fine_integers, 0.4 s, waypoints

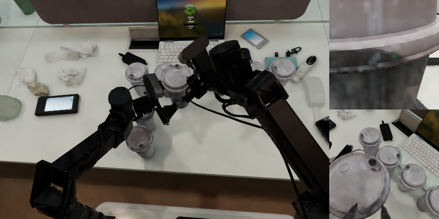R 384 3 349, 55 56 -62, 71 -70 -1, 23. L 397 51 244, 45 -89 -5, -89 -45 -2, 69. Camera -14 -17 930, 45 14 -88, 8 -99 -11
38434,303,34860,-23574,-9814,-11364,2281,39710,5117,24360,15786,-9983,15305,6863

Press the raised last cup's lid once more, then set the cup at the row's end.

37599,-1746,36043,-23647,-9422,-11711,5109,41168,10185,23940,17113,-9016,15390,5016
